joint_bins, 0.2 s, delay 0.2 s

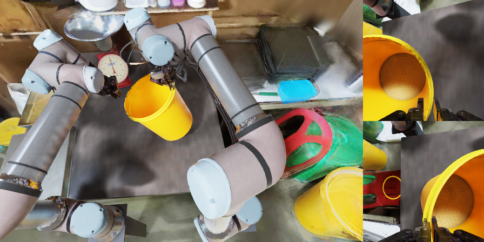R joints 113 -80 67 -70 -105 24, 458 -38 1204, 0 -28 -96, 0 96 -28, 5. L joints 76 -97 95 -95 -116 -15, 461 204 1167, 0 -45 -90, 0 90 -45, 17. Camera -96 -49 1800, 54 -3 -84, -7 -100 -1

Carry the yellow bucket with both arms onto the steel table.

128 128 128 128 128 128 0 126 128 135 120 128 126 52
